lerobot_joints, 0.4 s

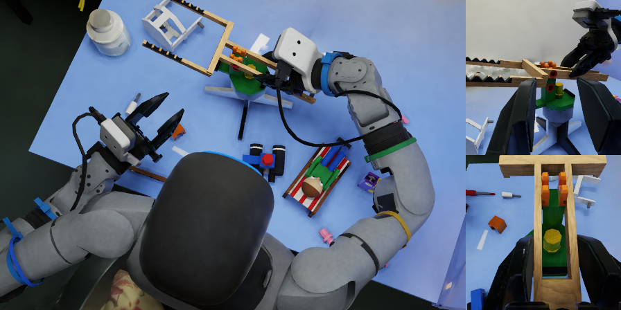R joints -72 -38 48 12 47 29 53, 314 41 186, 1 85 -52, 100 -1 0, 33. L joints 56 52 9 -48 -38 -31 -4, 186 149 229, 89 -43 16, -44 -90 0, 32. Camera -14 -32 1008, 20 8 -98, 36 -93 0
{"right_j1.pos": -71.5, "right_j2.pos": -38.2, "right_j3.pos": 48.2, "right_j4.pos": 12.2, "right_j5.pos": 46.6, "right_j6.pos": 29.2, "right_j7.pos": 52.6, "right_grip.pos": 40, "left_j1.pos": 55.8, "left_j2.pos": 52.5, "left_j3.pos": 8.6, "left_j4.pos": -47.6, "left_j5.pos": -37.5, "left_j6.pos": -30.9, "left_j7.pos": -4.4, "left_grip.pos": 40}

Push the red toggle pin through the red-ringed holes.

{"right_j1.pos": -70.5, "right_j2.pos": -37.5, "right_j3.pos": 48.6, "right_j4.pos": 12.6, "right_j5.pos": 45.9, "right_j6.pos": 27.9, "right_j7.pos": 52.1, "right_grip.pos": 0, "left_j1.pos": 55.8, "left_j2.pos": 52.5, "left_j3.pos": 8.6, "left_j4.pos": -47.6, "left_j5.pos": -37.5, "left_j6.pos": -30.9, "left_j7.pos": -4.4, "left_grip.pos": 41}
